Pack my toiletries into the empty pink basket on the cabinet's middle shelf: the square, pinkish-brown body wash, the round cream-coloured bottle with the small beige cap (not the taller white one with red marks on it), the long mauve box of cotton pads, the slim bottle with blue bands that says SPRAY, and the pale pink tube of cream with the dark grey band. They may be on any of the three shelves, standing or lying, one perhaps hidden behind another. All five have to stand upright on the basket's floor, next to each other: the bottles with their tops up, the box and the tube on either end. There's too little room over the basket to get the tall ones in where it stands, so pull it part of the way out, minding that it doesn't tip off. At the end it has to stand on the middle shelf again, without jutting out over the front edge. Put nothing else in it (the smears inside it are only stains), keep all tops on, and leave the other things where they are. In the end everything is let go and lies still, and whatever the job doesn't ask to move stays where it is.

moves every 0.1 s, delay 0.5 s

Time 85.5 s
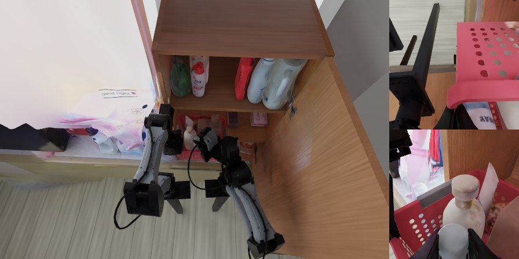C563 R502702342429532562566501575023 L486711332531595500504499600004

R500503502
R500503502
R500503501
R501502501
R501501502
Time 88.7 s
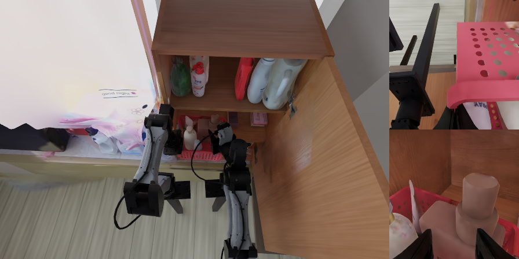C563 R523695353464522591593497538038 L486711332531595500504499600004

R538505512497514488500
R533504510498512490500
R530513510495510491500
R528522511492508492500
R528534513488507495500
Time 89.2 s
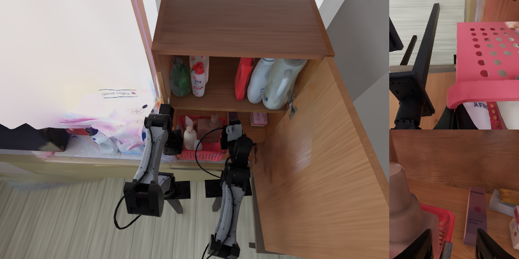C563 R538698357491529595598488513038 L486711332531595500504499600004

R525541514486505498500
R516528510491502498500
R511526511492500501500
R507527513492498504500
R506529513491497505500
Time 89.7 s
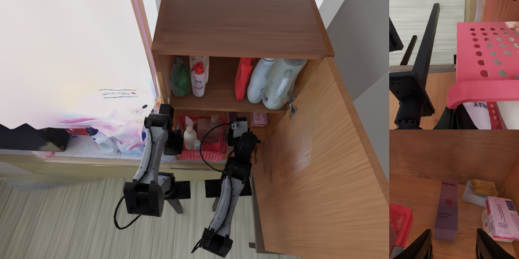C563 R550704362507537593598481500038 L486711332531595500504499600004

R499533513490495507525
R494526513493493507525
R491523514495492508513
R490518512497492507500
R488513510498492507500
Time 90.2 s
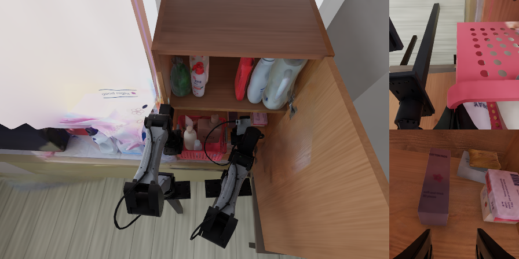C563 R555719366507552585599486500038 L486711332531595500504499600004

R487510509499492506500
R487509508499492506500
R486509507499492506500
R487507506499493506500
R487507506499493506500
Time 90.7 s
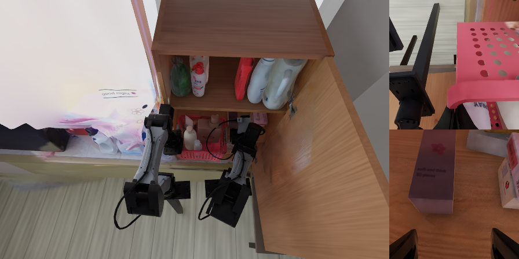C563 R555729369500562579600495504063 L486711332531595500504499600004

R487507505499493506500
R487507505499494506500
R488504504499494505500
R490502503500495505500
R491501502500496504500
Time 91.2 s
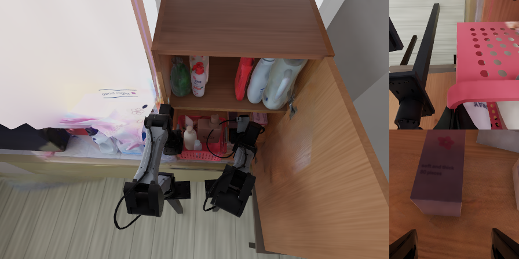C563 R553733371495564577600499508063 L486711332531595500504499600004

R492500502500496504500
R492501501499496504500
R492502500499496504500
R493501500499497503500
R495499501500498502500
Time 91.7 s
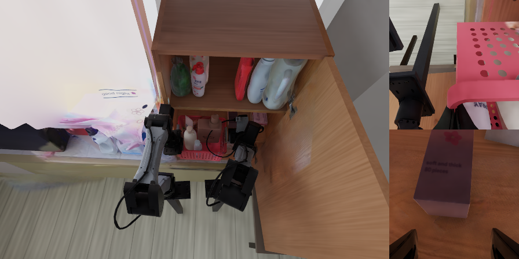C563 R552734372492564576599500510063 L486711332531595500504499600004

R497499501
hold
hold
hold
hold
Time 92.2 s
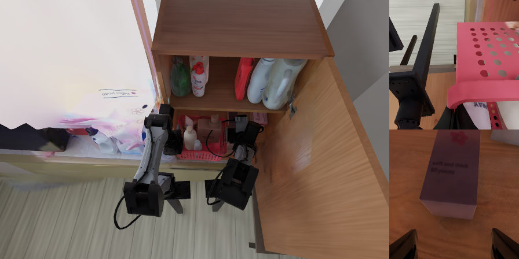C563 R550735372488564576599503513063 L486711332531595500504499600004

R500503509499502500500
R499508518499503499500
R501509524499505498500
R508505526502508495500
R513499526504510494500
R514497525505510494500
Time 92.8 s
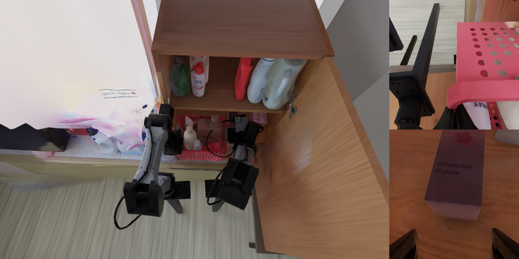C563 R549735373486564576599505514063 L486711332531595500504499600004

R514496523505509494500
R513496521505508494500
R512495516505507494500
R512493512505506495500
R512493509504505495494
